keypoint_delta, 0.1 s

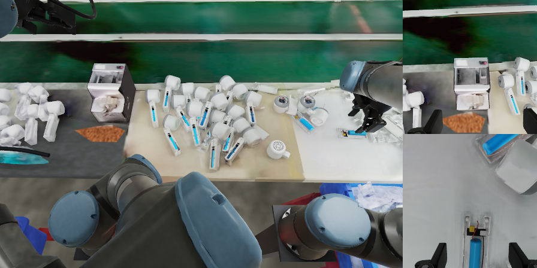R 547 688 449, -6 100 -2, 0 2 100, 69. L -340 336 477, 1 87 49, 100 0 -2, 88. Camera 764, 0 86 51, 100 0 0

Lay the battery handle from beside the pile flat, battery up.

R524500497510501500520498509
